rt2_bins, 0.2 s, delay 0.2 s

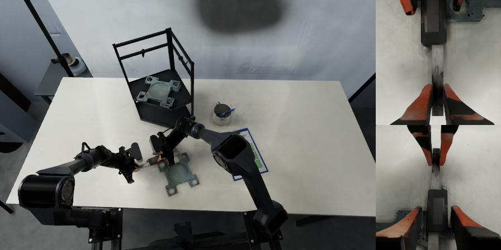R 268 120 32, -27 58 -77, 92 39 -3, 40. L 225 212 16, 14 -33 -93, -92 -39 0, 14. Camera -102 -38 920, 52 2 -86, 2 -100 -2

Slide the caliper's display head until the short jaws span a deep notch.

0 137 110 131 123 134 83 152 128 128 128 128 128 128 255
